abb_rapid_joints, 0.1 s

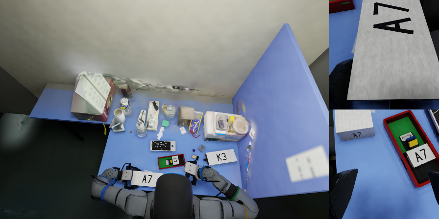R joints -11 -63 26 -48 35 44 32, 166 -65 93, 16 69 -71, 98 -22 1, 81. L joints -25 75 -91 36 -51 -69 -50, 121 185 14, -1 -87 -49, -100 1 -1, 81. Camera 6 42 1026, 50 2 -87, 8 -100 2
T_ROB_R: MoveAbsJ [-11.1,-62.9,25.6,-48.2,34.5,43.6,31.8], vmax, fine, tool0;
T_ROB_R: g_MoveTo 80.6;
T_ROB_L: MoveAbsJ [-24.7,75.5,-91.2,36.1,-50.6,-69.4,-49.9], vmax, fine, tool0;
T_ROB_L: g_MoveTo 81.1;

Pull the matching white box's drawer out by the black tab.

T_ROB_R: MoveAbsJ [-14.3,-59.1,32.0,-49.6,31.8,46.8,30.1], vmax, fine, tool0;
T_ROB_R: g_MoveTo 81.8;
T_ROB_L: MoveAbsJ [-24.4,75.6,-91.1,36.9,-52.4,-70.2,-51.6], vmax, fine, tool0;
T_ROB_L: g_MoveTo 81.6;
